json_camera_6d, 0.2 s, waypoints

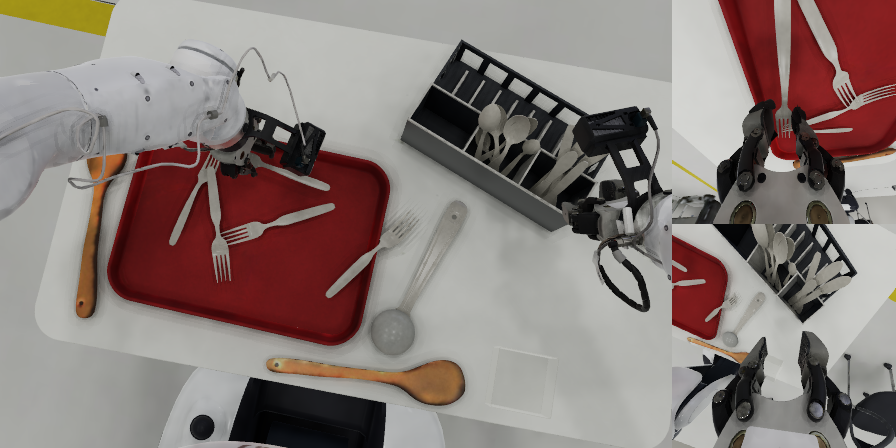R 309 -22 781, -16 -19 97, 97 -21 12, 45. L -126 -98 963, 16 23 96, -34 93 -16, 21. Camera 998, 0 -17 -99
{"right": {"position": [0.309, -0.022, 0.781], "rotation": [-0.185, -0.958, -0.217, 0.969, -0.214, 0.120], "gripper": 0.045}, "left": {"position": [-0.126, -0.098, 0.963], "rotation": [0.928, 0.299, -0.224, -0.338, 0.927, -0.161], "gripper": 0.021}}

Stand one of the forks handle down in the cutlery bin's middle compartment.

{"right": {"position": [0.309, -0.023, 0.781], "rotation": [-0.185, -0.958, -0.218, 0.969, -0.215, 0.121], "gripper": 0.045}, "left": {"position": [-0.122, -0.099, 0.960], "rotation": [0.921, 0.322, -0.220, -0.358, 0.923, -0.145], "gripper": 0.000}}
